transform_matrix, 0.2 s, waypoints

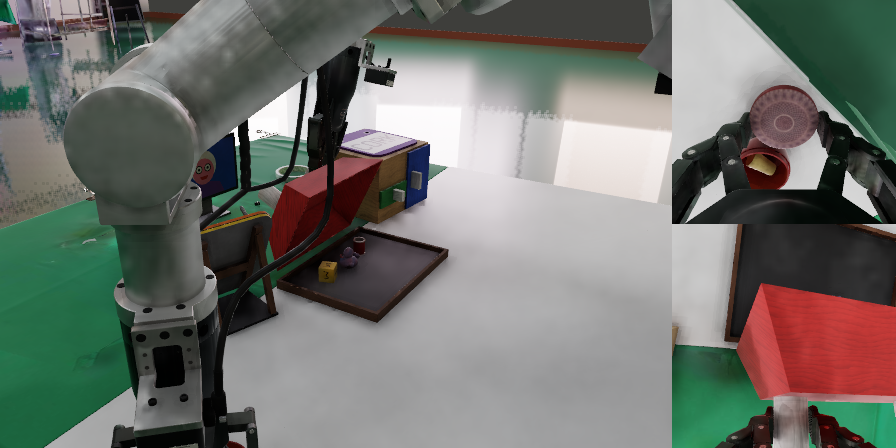R 515 -52 131, 7 26 -96, -12 96 25, 31. L 234 553 30, 4 -4 -100, 71 71 0, 63. Camera -96 820 501, 50 -76 -40, -84 -55 0
right matrix: -0.991 -0.118 0.068 0.515 -0.096 0.960 0.263 -0.052 -0.096 0.254 -0.962 0.131; gripper: 0.031
left matrix: -0.708 0.705 0.040 0.234 0.705 0.709 -0.036 0.553 -0.054 0.003 -0.999 0.030; gripper: 0.063

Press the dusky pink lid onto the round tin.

right matrix: -0.991 -0.118 0.068 0.515 -0.096 0.960 0.262 -0.052 -0.096 0.253 -0.963 0.132; gripper: 0.000
left matrix: -0.702 0.711 0.040 0.234 0.710 0.703 -0.036 0.551 -0.054 0.003 -0.999 0.057; gripper: 0.022
